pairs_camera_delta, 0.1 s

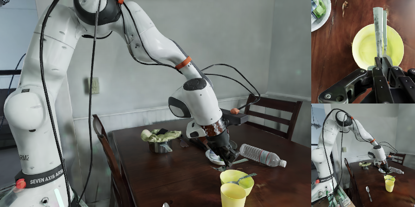R 268 218 673, 45 80 39, 47 16 -87, 10. Camera 496, -4 -97 -22

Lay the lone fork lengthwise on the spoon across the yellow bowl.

position x=+29 y=+31 z=-3 rotation rx=+0.3 ry=-0.5 rz=+0.3 grip=-9
